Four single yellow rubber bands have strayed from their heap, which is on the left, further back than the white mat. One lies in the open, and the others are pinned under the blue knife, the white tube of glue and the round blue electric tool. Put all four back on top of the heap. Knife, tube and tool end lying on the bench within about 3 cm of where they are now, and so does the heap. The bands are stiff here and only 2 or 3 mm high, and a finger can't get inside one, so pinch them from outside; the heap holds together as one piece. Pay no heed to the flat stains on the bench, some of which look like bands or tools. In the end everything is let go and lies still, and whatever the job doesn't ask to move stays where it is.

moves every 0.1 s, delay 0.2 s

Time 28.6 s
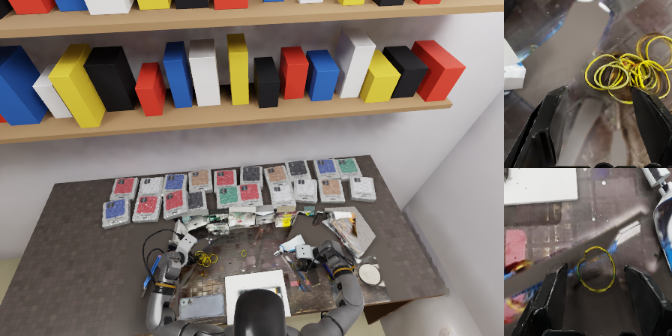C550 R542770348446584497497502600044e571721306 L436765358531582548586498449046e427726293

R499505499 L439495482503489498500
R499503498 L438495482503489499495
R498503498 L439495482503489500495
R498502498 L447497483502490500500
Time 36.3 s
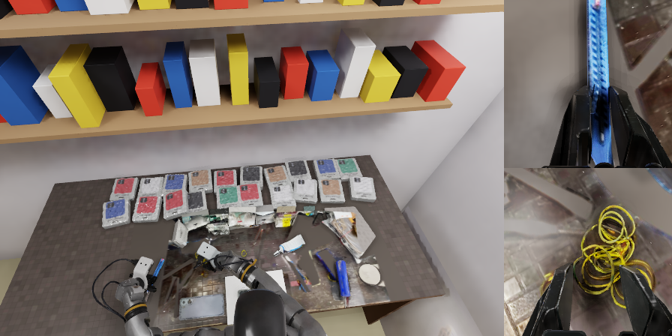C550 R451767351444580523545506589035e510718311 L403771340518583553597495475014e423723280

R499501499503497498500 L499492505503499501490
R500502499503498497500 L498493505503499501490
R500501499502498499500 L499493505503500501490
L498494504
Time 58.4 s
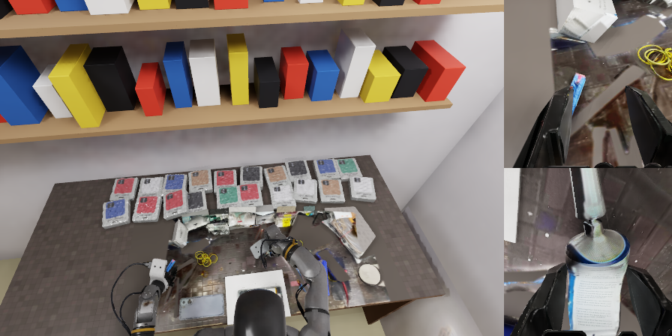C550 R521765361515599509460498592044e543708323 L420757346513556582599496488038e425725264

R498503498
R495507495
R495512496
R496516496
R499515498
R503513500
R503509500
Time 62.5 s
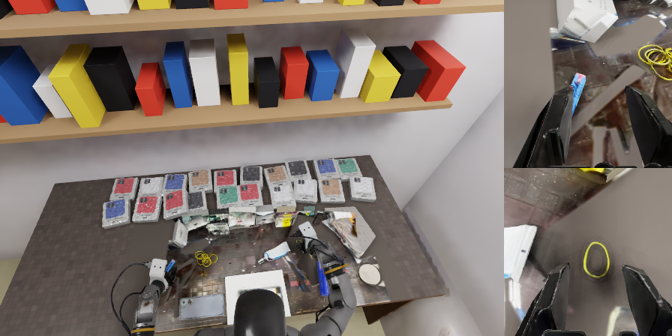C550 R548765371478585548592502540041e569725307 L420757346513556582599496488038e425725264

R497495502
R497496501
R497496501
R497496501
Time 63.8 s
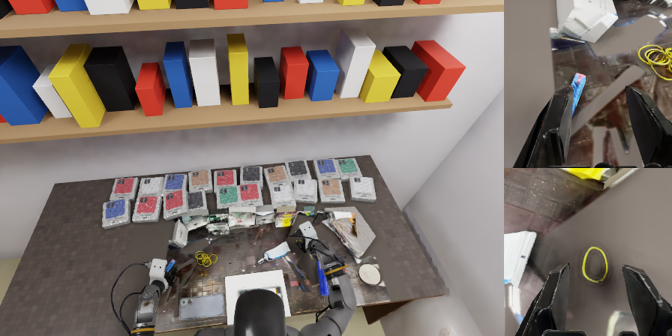C550 R547764372475583550591502541041e568725306 L420757346513556582599496488038e425725264

R501519500
R502516500
R501510500
R502506499
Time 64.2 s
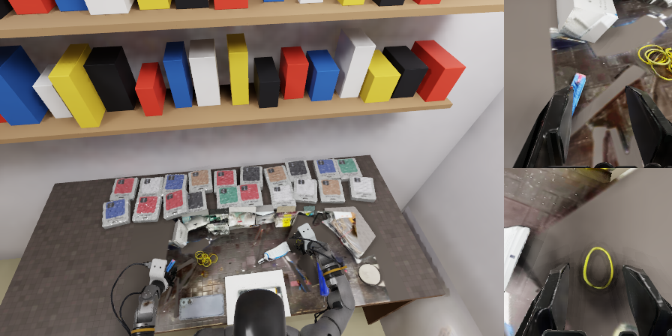C550 R546770373474583550590503543041e568727306 L420757346513556582599496488038e425725264

R502504499
R501503499
R501503499
R501503499
R501503499
R501502499
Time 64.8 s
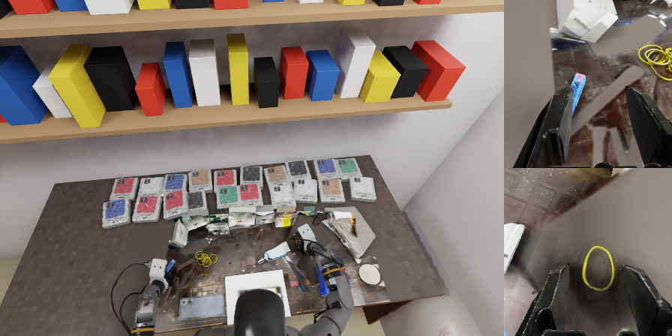C550 R547771373474583549590502543041e567727306 L420757346513556582599496488038e425725264

hold
hold
R500501499499500500495
R500501499499500500495
R500501499499500500495
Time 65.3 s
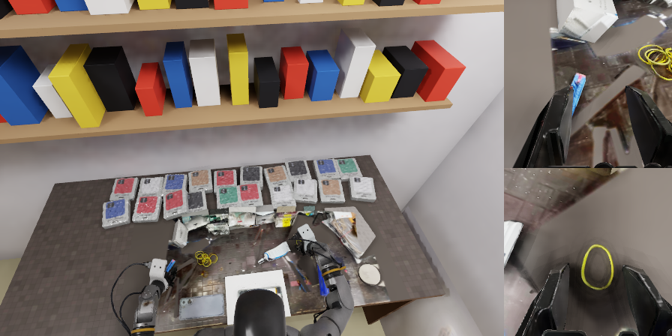C550 R547771373475583549590502543039e567727306 L420757346513556582599496488038e425725264

R499501499500500501495
R499501499500500501495
R499501499500500501495
R500501499499500500495
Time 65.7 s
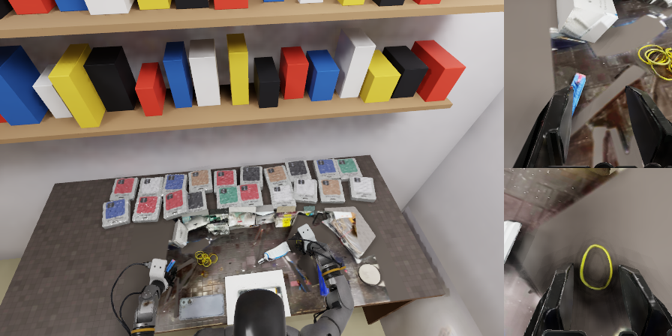C550 R547771373475583550590501543032e567727306 L420757346513556582599496488038e425725264

R500501499499500500495
R500501499499500500495
R500501499500500500495
R500501499500500500495
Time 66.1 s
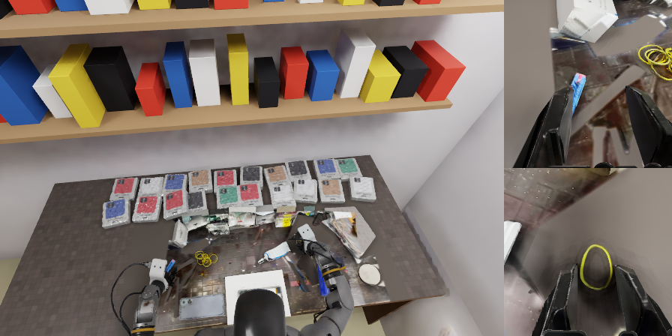C550 R547771373475583549590502543027e567727306 L420757346513556582599496488038e425725264

R500501499500500500495
R499501499500500500495
R499500499500500500495
R499501499499500500495
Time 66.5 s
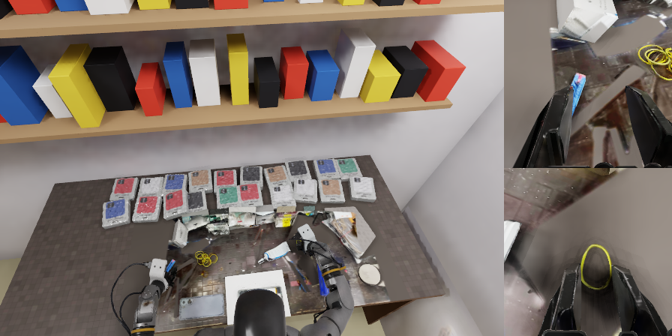C550 R547771373475583550590501543023e567727306 L420757346513556582599496488038e425725264

R500501500499500500508
R500499500
R500497500
R500494500
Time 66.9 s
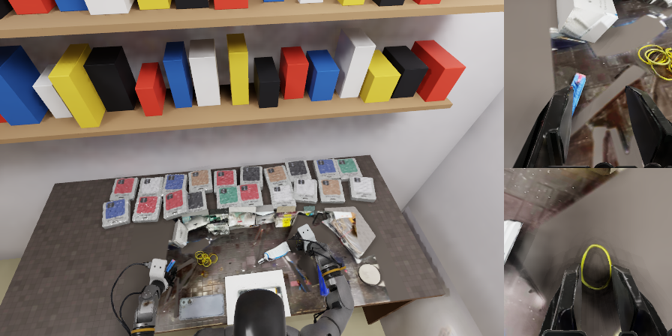C550 R547771373475583549590502543022e567727306 L420757346513556582599496488038e425725264

R500491500
R500485501
R501479504
R501473506504500500500
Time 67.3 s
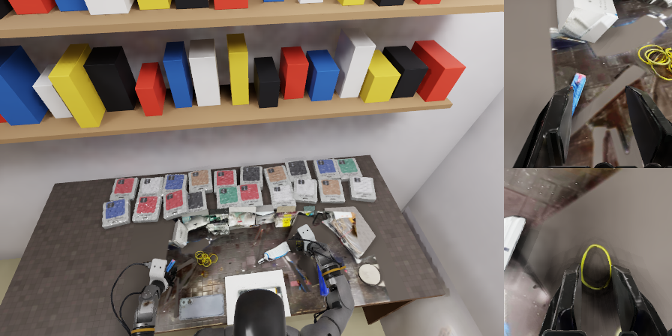C550 R547771371475585546590503543022e568727306 L420757346513556582599496488038e425725264

R501470508504500500500
R500477507504500501500
R500483507504500501500
R501489506504500500500
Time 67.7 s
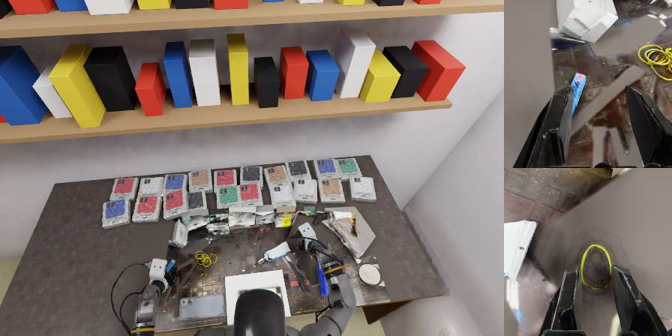C550 R547765371475585546590503543022e568725307 L420757346513556582599496488038e425725264

R502490506504500500500
R501491506504501500500
R502491506504501500500
R500492506503500500500
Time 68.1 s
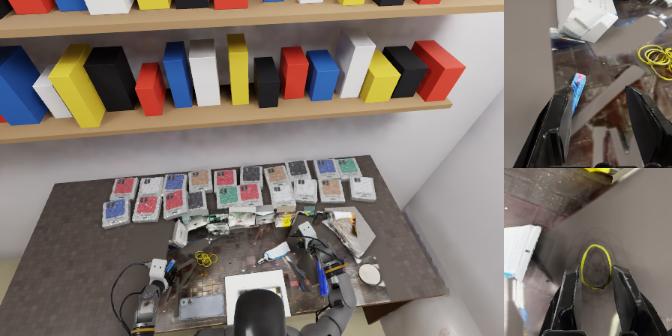C550 R547764371474585547590504543022e568724307 L420757346513556582599496488038e425725264

R500495504
R501497503
hold
hold
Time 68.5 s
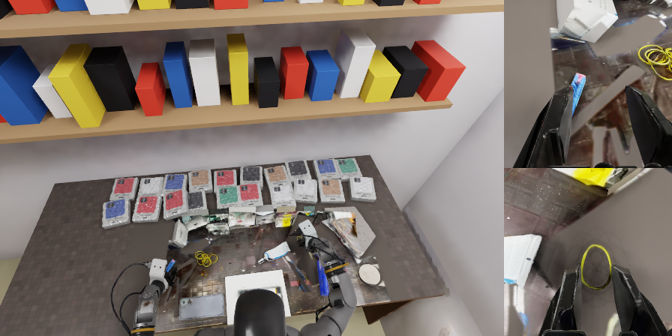C550 R546762372474583549590503543022e569723307 L420757346513556582599496488038e425725264

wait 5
R496493500
R492487499
R477487496501497500500
R463490494501495502500
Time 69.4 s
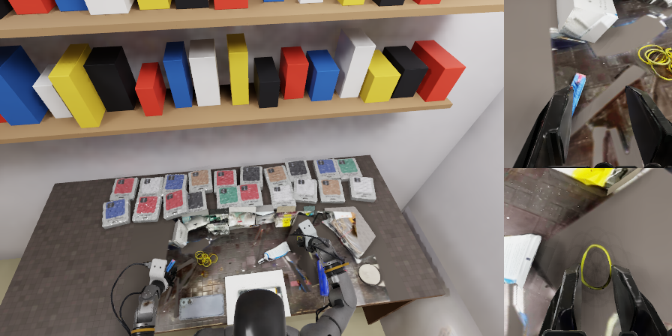C550 R546761372475584549590502543022e568724308 L420757346513556582599496488038e425725264

R443494490501491502500
R433496488501490502500
R427496487502489502500
R428497487502490502500
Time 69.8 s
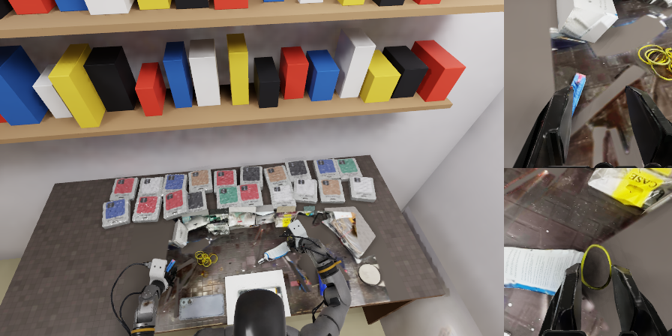C550 R529759369469583547586503551022e562726310 L420757346513556582599496488038e425725264

R428498487502490501500
R428498487502490501500
R430499487502490500500
R431501487501490499500
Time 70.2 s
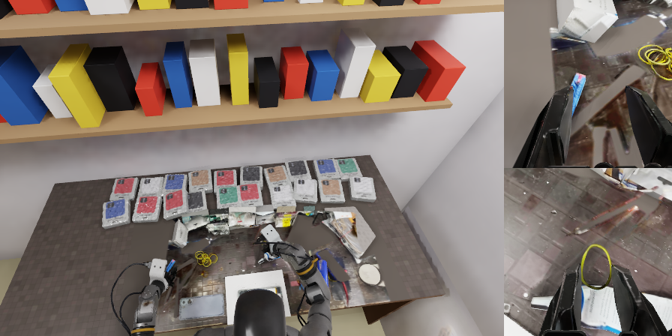C550 R503758365461580545579504562022e548731314 L420757346513556582599496488038e425725264

R431503488502490499500
R430503488502490500500
R434504489502491500500
R437503489502492500500
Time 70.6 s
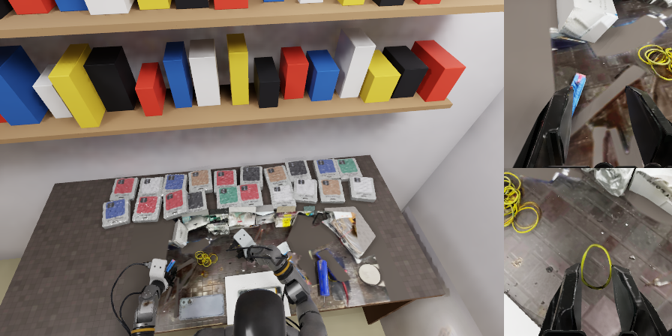C550 R478758360454579541570504571022e532729316 L420757346513556582599496488038e425725264

R449511490501493500500
R460518492501494499500
R476524496501496499500
R484525497
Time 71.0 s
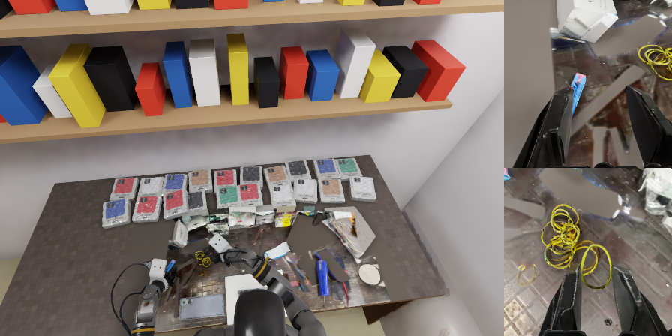C550 R459760356451578538564503577022e520725315 L420757346513556582599496488038e425725264

R492521497
R495517497
R496510496
R496505496
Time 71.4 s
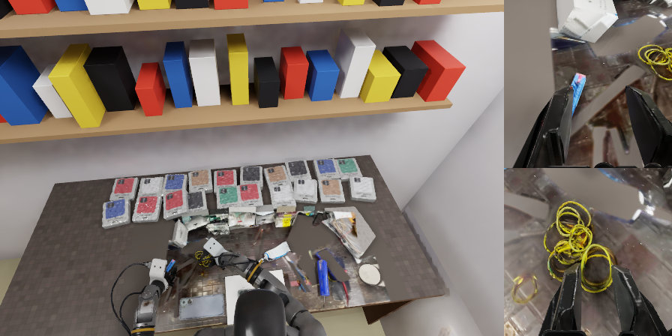C550 R456767357451578538563502577022e516724313 L420757346513556582599496488038e425725264

R495502495
R496502494
R495501494
R495500494
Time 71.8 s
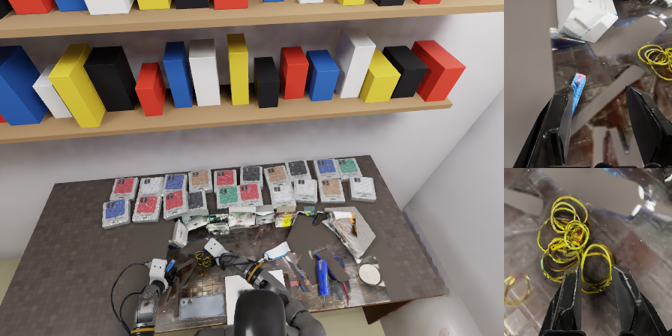C550 R457768357451578538564502577022e516725313 L420757346513556582599496488038e425725264

R496500496
R498500497
hold
hold
